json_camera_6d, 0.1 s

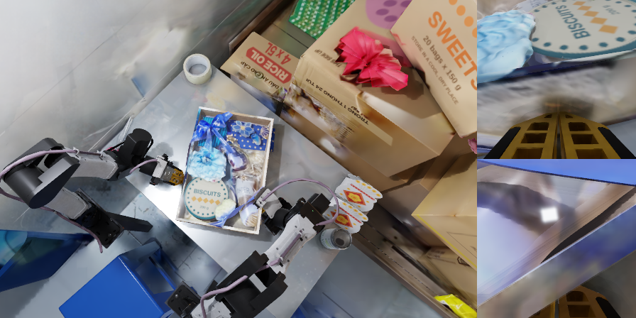R 80 167 974, -51 -6 86, 64 -69 33, 0. L -184 67 987, 87 41 26, -36 90 -23, 0. Camera 1011, 0 -26 -97
{"right": {"position": [0.080, 0.167, 0.974], "rotation": [-0.571, -0.722, -0.391, 0.644, -0.689, 0.331], "gripper": 0.000}, "left": {"position": [-0.184, 0.067, 0.987], "rotation": [0.334, -0.108, -0.937, -0.358, 0.905, -0.231], "gripper": 0.000}}

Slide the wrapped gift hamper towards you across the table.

{"right": {"position": [0.009, 0.172, 0.945], "rotation": [-0.454, -0.703, -0.548, 0.624, -0.690, 0.368], "gripper": 0.000}, "left": {"position": [-0.187, 0.058, 0.973], "rotation": [0.255, -0.056, -0.965, -0.412, 0.897, -0.160], "gripper": 0.000}}
